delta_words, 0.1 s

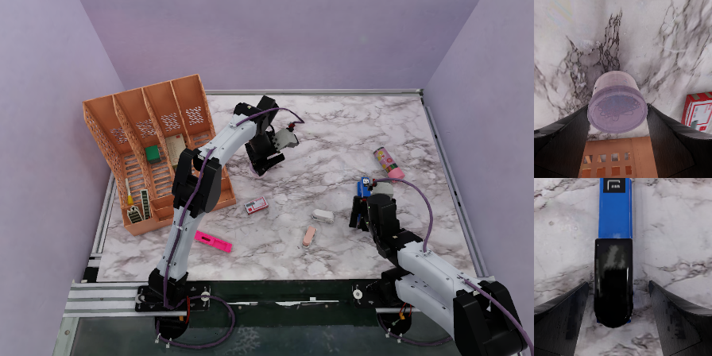R 323 942 390, 7 64 77, 100 -1 -8, 68. L -10 916 550, 27 96 2, 31 -7 -95, 60. Camera 961, 1 88 48, 100 -2 0

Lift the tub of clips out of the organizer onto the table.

R right 1 up 3 away 3 tipaway 1 cw 1 close 1 L right 0 close 21
